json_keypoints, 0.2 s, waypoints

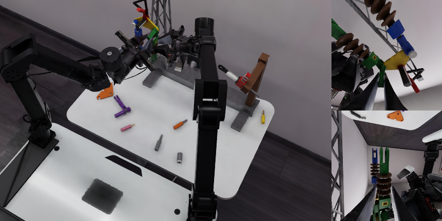R 407 80 288, -20 94 -27, -98 -22 -5, 30. L 383 85 347, 99 -10 10, 1 77 63, 12. Camera -399 -397 1233, 51 27 -82, 48 -88 0
{"right": {"points": [430.6, -33.5, 320.1, 431.5, 85.2, 289.4, 382.5, 74.3, 287.1]}, "left": {"points": [263.9, 97.1, 334.6, 382.9, 97.6, 357.0, 382.5, 72.9, 336.8]}}

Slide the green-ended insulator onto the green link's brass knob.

{"right": {"points": [444.3, -34.6, 317.0, 431.1, 80.6, 284.6, 411.6, 76.4, 283.8]}, "left": {"points": [263.2, 97.1, 334.7, 382.0, 92.5, 353.7, 381.8, 77.1, 341.0]}}
